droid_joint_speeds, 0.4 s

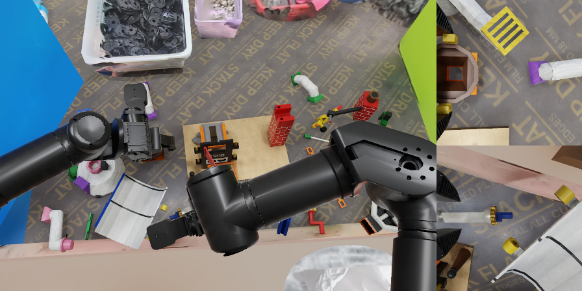R joints -102 -12 104 -122 -74 73 -3, 349 46 64, 29 16 -95, 88 35 32, 34. L joints -88 45 -98 -93 150 28 67, 518 183 47, 26 3 -97, 13 -99 0, 89. Camera 146 3 873, 42 0 -91, 0 -100 0

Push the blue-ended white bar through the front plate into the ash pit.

[0.02, 0.00, 0.02, 0.01, 0.04, -0.02, -0.01, 0.64, 0.00, 0.00, 0.00, 0.00, 0.00, 0.00, 0.00, 0.49]
